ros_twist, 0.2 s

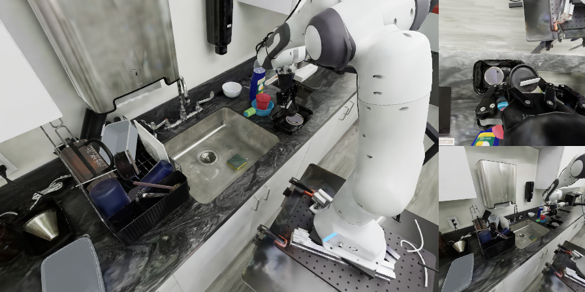R 375 -370 147, -32 5 -95, 10 100 2, 75. Camera 123 495 782, 41 -54 -73, -80 -60 0

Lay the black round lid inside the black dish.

twist: {linear: {x: -0.018, y: -0.091, z: -0.109}, angular: {x: -0.02, y: 0.16, z: -0.02}}
gripper: {position: 0.036}
